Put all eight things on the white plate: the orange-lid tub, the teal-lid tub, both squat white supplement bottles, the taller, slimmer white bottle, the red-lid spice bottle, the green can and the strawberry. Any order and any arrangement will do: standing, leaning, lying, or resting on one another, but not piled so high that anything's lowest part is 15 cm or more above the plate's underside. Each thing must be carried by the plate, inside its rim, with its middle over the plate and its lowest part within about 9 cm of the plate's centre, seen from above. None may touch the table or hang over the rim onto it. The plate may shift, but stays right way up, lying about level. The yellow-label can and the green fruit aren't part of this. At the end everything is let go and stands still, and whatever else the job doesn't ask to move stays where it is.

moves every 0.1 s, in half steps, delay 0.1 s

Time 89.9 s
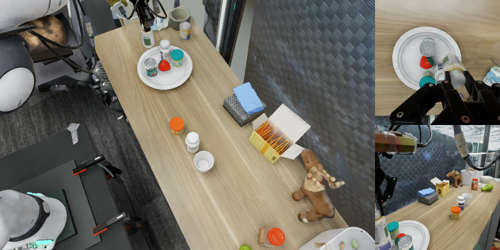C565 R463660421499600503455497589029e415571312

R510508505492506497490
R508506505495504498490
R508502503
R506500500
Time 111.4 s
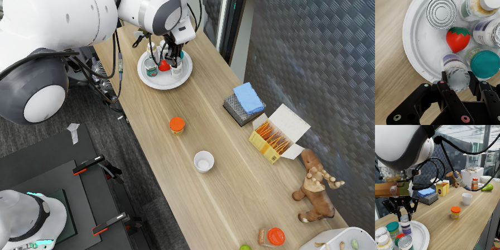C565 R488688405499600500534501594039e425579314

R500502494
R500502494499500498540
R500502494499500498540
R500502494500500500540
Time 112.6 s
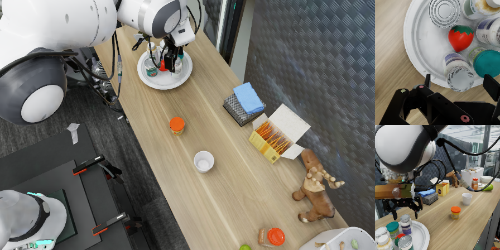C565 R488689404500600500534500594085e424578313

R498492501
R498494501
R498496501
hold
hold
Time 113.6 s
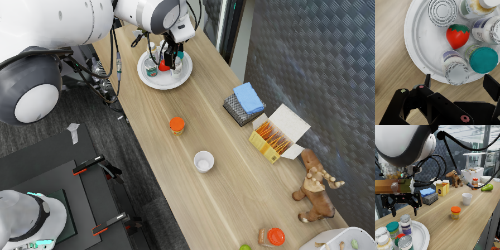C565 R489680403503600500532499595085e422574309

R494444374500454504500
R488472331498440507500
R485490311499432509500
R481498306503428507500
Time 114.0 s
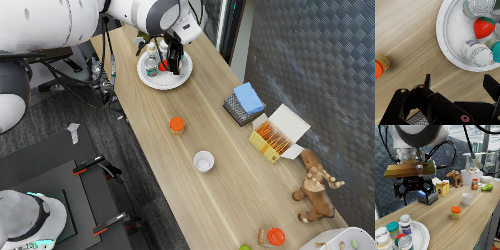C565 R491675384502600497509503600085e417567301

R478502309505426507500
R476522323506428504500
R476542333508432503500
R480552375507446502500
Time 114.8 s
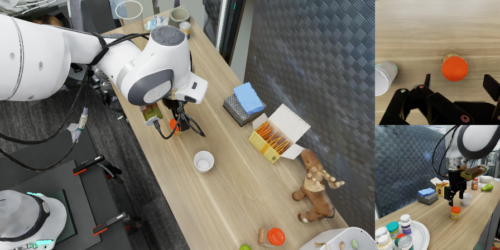C565 R488686343500600497460503592085e406557285

R502494510509494501500
R504492509507494502500
R503494507507496502500
R503494507507496502500
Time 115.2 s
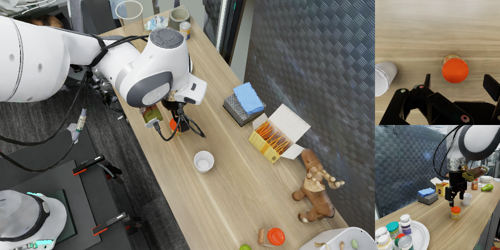C565 R488685343500600497459503591085e406557285

R503496507507496502500
R503496507507496502500
R503496507507496502500
R503496507507496502500
R503496507507496502500
R502496506504496500500
R501496504
hold
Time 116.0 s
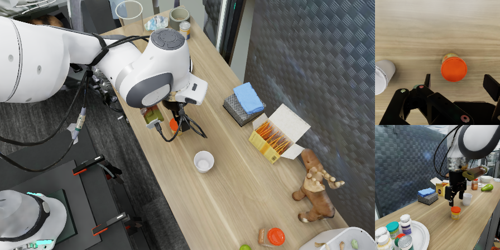C565 R489685344500600499458501591085e406557285

R500500504
R500500504
R500500504
R500500504
R500500504
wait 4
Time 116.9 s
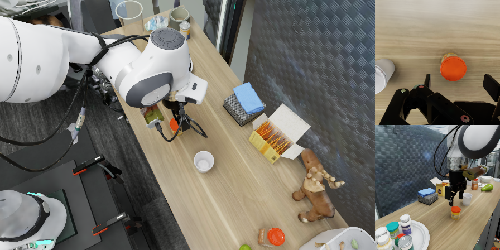C565 R489685344500600500457500590085e406557285

hold
R500510500
R500518500
R498538501
R500554500
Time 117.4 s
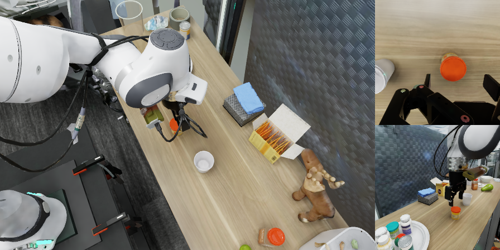C565 R488686344501600500457500590085e407558286

R500562500
R503562501
R506554500
R508544499
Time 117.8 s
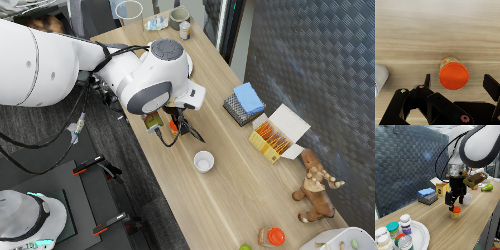C565 R487693345500600501457499590085e409559287

R507530497
R509520496
R509512496
R509510495
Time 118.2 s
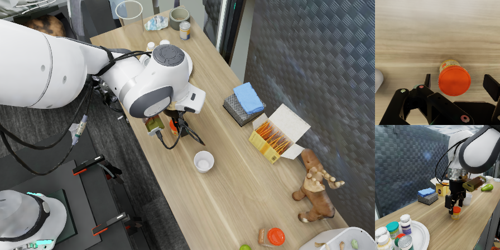C565 R487695345499600502457498590085e412560287

R509510495
R509510495
R509510495
R509510495
R507508495
R507506497
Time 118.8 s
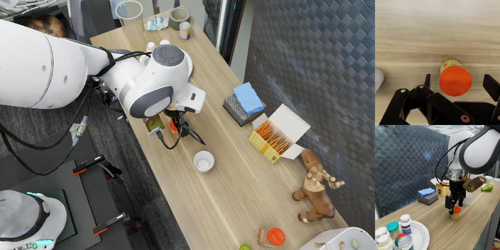C565 R488696344500600501456499590085e412560287

R506504500
R505502502
R505500502
R505500502
R505500502
R505500502
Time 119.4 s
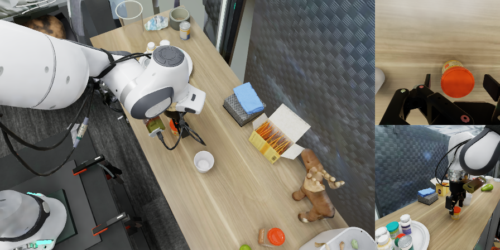C565 R488696344500600500456500590085e412560288

R503500503
R503500503
hold
hold
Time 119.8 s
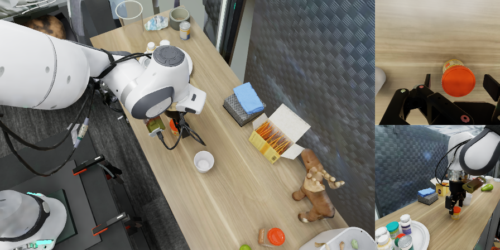C565 R489696344500600500457500590085e413560288

hold
hold
hold
hold
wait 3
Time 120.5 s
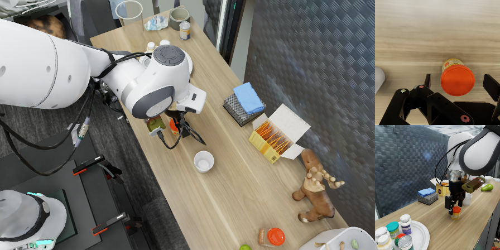C565 R489697344500600500457500590085e413560288

hold
R497500499501500502460
R498500501501500502460
R498500501501500502460
R498500501501500502460
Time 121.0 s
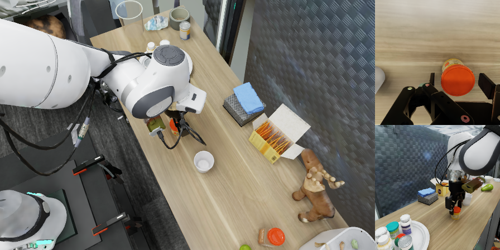C565 R489697344500600500457500590064e413560288

R498500501501500502460
R497500499501500502460
R497500499501500502460
R497500499501500502460
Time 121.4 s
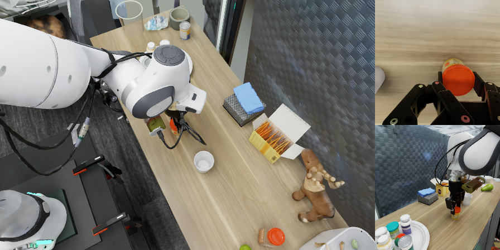C565 R489697344500600500457500590051e413560288

R497500499501500502460
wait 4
R497486503
R498470505
R498434535
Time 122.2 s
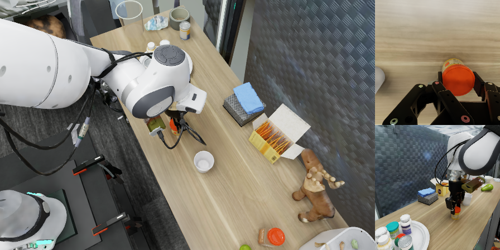C565 R489696344500600500458500591051e412560288

R499398563
R495366609
R492350645
R488360668
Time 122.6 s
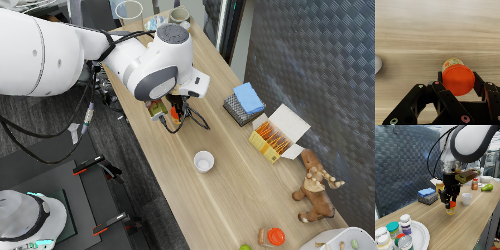C565 R490682356499600500457500590051e410560289

R489378678
R496422679
R507462679
R516496680
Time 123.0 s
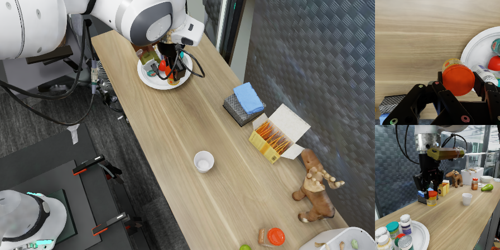C565 R486664386499600502456498590051e413564297

R524512684
R525526677
R524534669
R525542632497504497490
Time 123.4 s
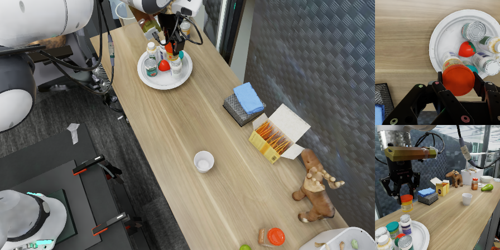C565 R486668410498600501456498590051e421574310

R526544599497504497490
R525530559498504494490
R525512531498504494490
R521496515498504494490
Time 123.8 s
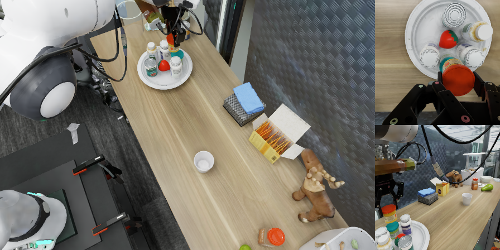C565 R487674419497600501456498590051e426583317

R516488507497504493490
R513486506497502493490
R510490503497502493490
R508492503495502493490
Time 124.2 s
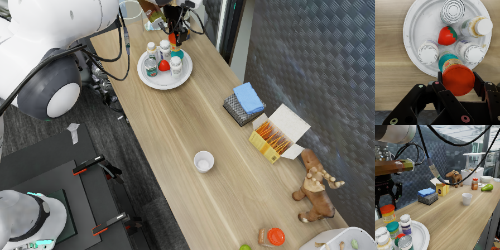C565 R488673420497600502457497590051e427584318

R508494503495502493490
R508494503497502493490
R510494503497502493490
R510494503497502493490
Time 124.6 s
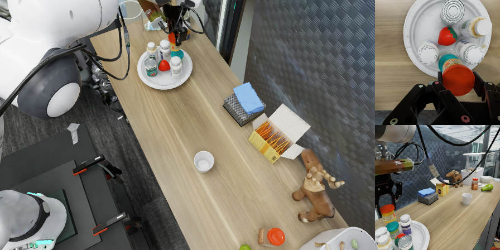C565 R488673419497600501457498590051e426584319

R510494503497502493490
R510494503497502493490
R510494503497502493490
R508496503
R503496503
hold
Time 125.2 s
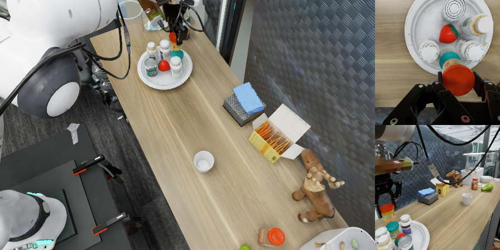C565 R488673420500600500457500590051e426584319

hold
hold
hold
hold
hold
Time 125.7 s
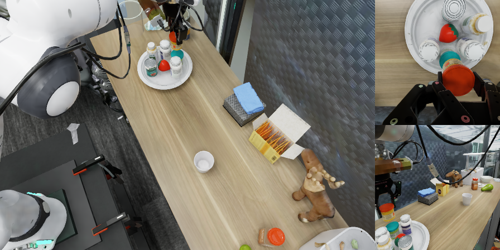C565 R489673420500600500457500590051e426585319

hold
R500516500
R502528499
R502544499
R503554501
R501550504
R502542506
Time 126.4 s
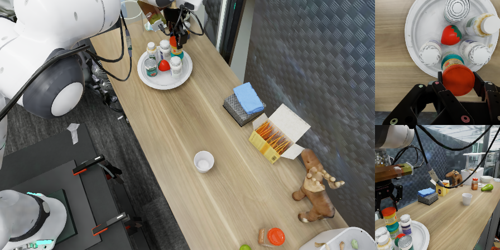C565 R489679419499600498457502590051e427587320

R502524506
R501512504
R501504504
hold
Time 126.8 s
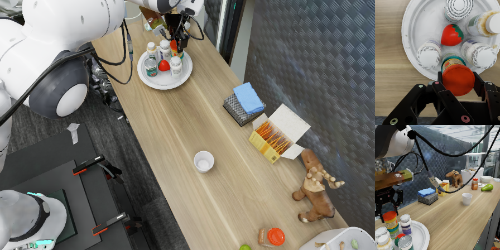C565 R489682419499600498457502590051e428588321

hold
hold
hold
hold
R497500497
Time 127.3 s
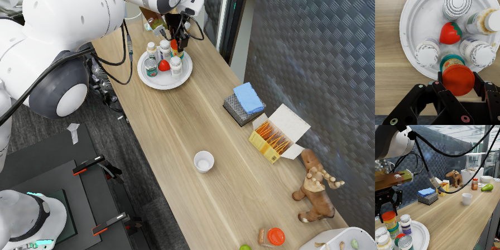C565 R489682420500600500457500590051e428588321

R495500493
R495500493
R495500493
R497500493
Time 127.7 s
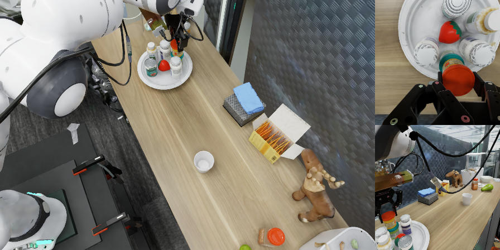C565 R489682420501600500457500590051e427587321

R498500494
R498500494
R498500494
R498500494
R498500494
R498500494
R498500494
R498500494
R499500496
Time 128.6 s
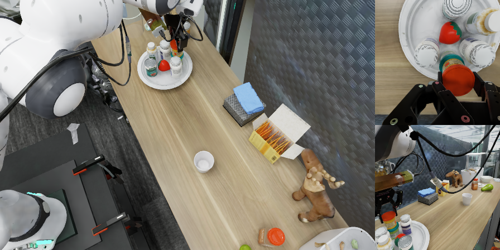C565 R489682420501600500457500590051e427587320

hold
hold
hold
R499500498501500502526
R499500498501500502526
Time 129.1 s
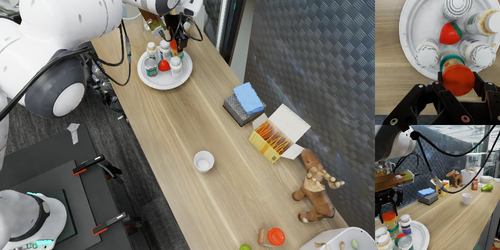C565 R489682420501600500457500590051e427587320

R499500498501500502526
R500498500501500502520
R499494503501500502511
R500494504
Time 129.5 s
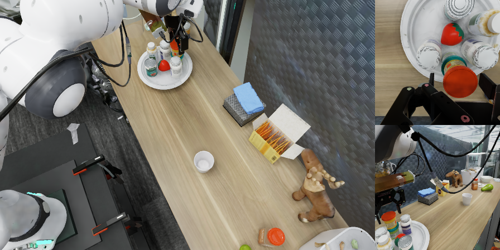C565 R489683419500600499458501591078e427587320

R498494505
R498494505
R498494505
R498494505
R498494505
R498494505
R498496505
R497482503
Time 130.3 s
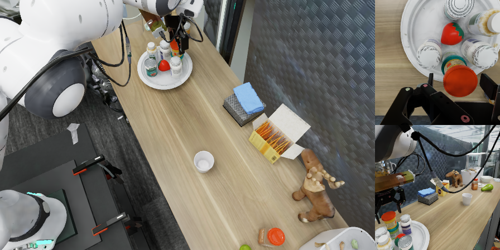C565 R489682419501600500458501591077e427587320

R497470503
R503448490
R506430476
R520442436499502503500
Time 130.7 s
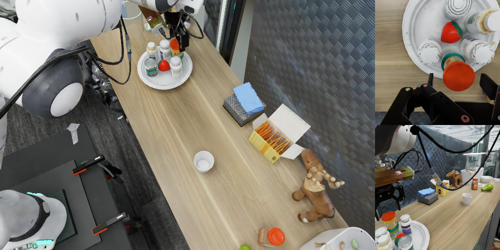C565 R490677419502600500458501591077e427585318

R532460404501504504500
R542484366500504504500
R549500338500504504500
R552504330
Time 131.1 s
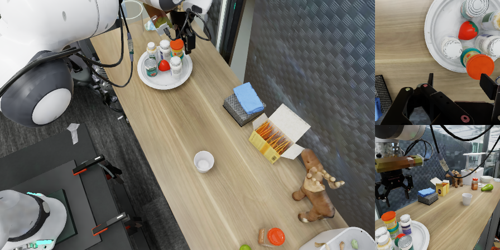C565 R498671403500600498462502593077e426578311

R551506328504502500500
R548504329504502500500
R546502330504504500500
R545500333506504500500
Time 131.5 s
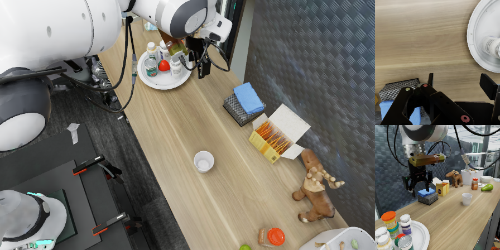C565 R508672377499600498466502594077e425571299

R548500336506502498500
R549500338506502498500
R551502339506502498500
R553502342506502498500
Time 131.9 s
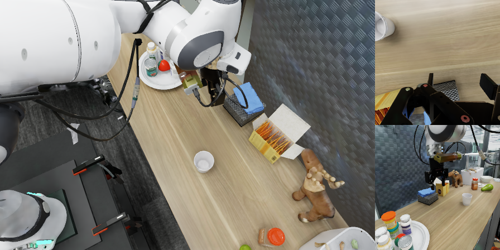C565 R517671351499600498470502595077e423566290

R555502344506502498500
R556502345506502498500
R559502347506502498500
R559502348505502496500
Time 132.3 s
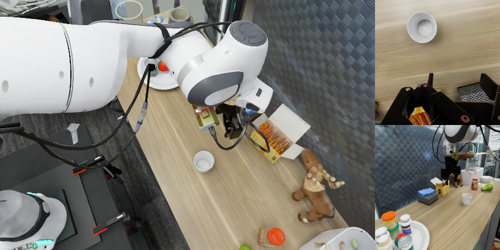C565 R526671325498600498473502596077e422564284

R562502350505502496500
R563502351505502496500
R566502350505502496500
R573500352507504495500
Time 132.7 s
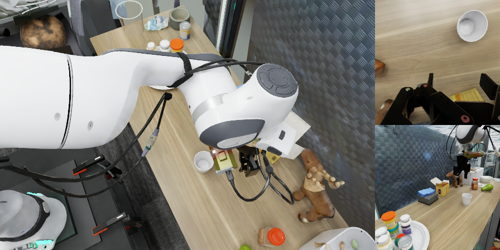C565 R534671300498600497477502597077e424564278

R580502351505504496500
R584506352506502498500
R586512351504502499500
R581514361
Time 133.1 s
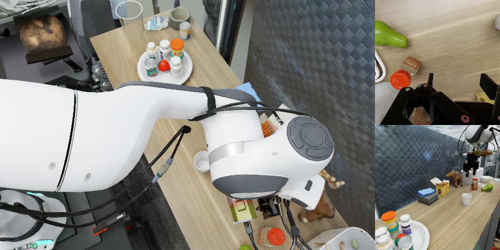C565 R543670275501600498481502598077e428566272

R579514371505500502500
R564512405
R554510434505498502500
R540510470
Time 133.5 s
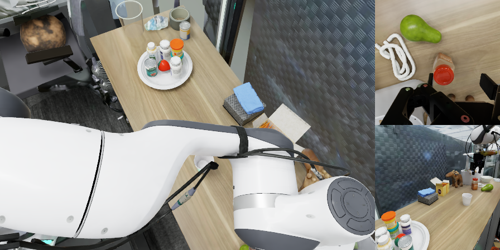C565 R550671256500600499484501599077e433571268

R529508491
R522508502
R517506504
R514506503
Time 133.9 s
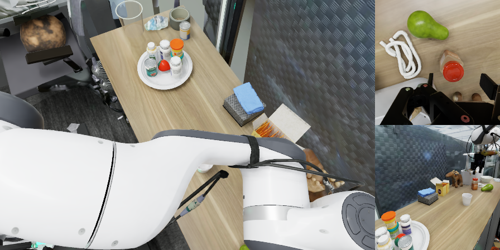C565 R552671255500600499484501599077e436573267

R514506503
R514508503
R514508503
R514508503
R512508504
R511508502
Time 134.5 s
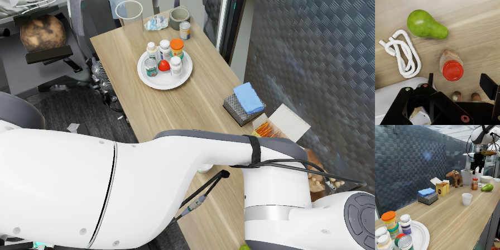C565 R553671255500600500483500599077e436573267

R509506501
R506504500
R504502499
hold
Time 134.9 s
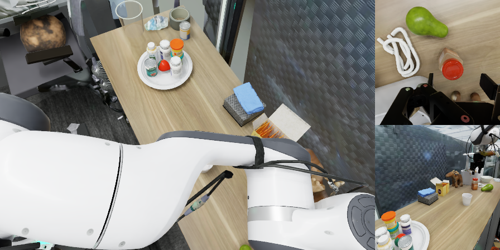C565 R553672256500600501482499598077e437574267

hold
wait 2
R502508499
R503516501
R503534503
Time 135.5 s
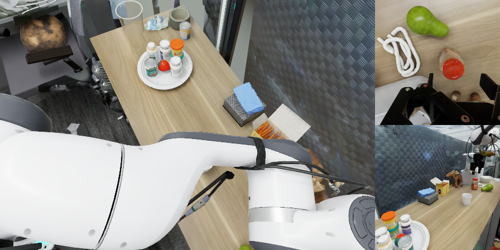C565 R553672255499600501482499598077e438575267

R505550502
R507554502
R508554499
R508544499498500494500
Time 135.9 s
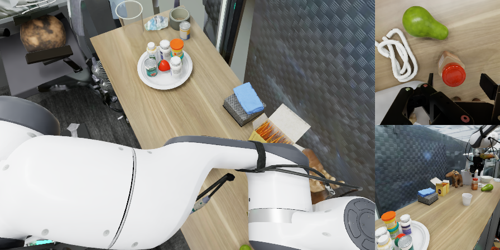C565 R553679256497600501482499598077e440577267

R508534499498500494500
R506520500498500494500
R504510500498500494500
R504504499498500494500
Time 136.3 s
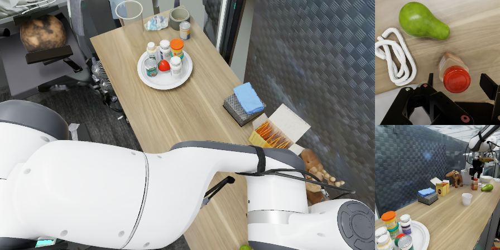C565 R553683256497600501482499598077e442578267

R504502499497502493500
hold
hold
hold
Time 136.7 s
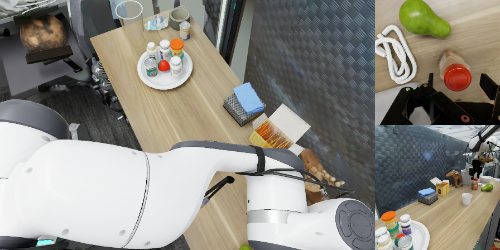C565 R554683256498600500482499598077e442578267

R496500500
R494498500
R494496500
R494494500
